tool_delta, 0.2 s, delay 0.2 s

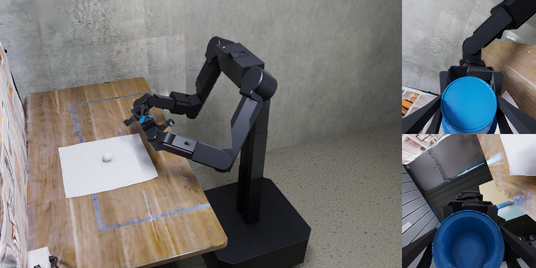R -271 1089 1682, 22 -2 -98, 42 90 8, 80. L -240 1076 1675, -25 0 97, 42 90 11, 63. Base. Camera 1243, 0 56 83, 100 0 0

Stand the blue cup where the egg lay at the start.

R491488501501499436490 L503515500501501565489 B500500500
